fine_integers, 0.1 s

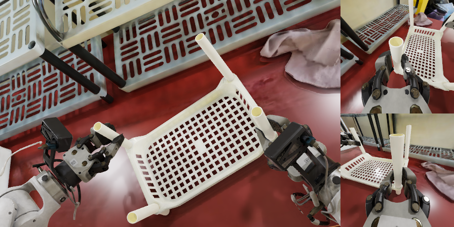R 338 -177 102, 84 54 -1, 54 -84 0, 21. L 407 125 123, 58 -76 -30, -79 -61 0, 20. Camera 78 -239 748, 45 31 -84, -14 -90 -41
33767,-17705,10187,-19126,-5555,-18869,2067,40711,12507,12255,19574,-9637,14319,2027

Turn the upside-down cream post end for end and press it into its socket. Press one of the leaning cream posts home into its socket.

33749,-17671,10182,-19123,-5546,-18859,3986,40723,12489,12295,19578,-9637,14321,3992
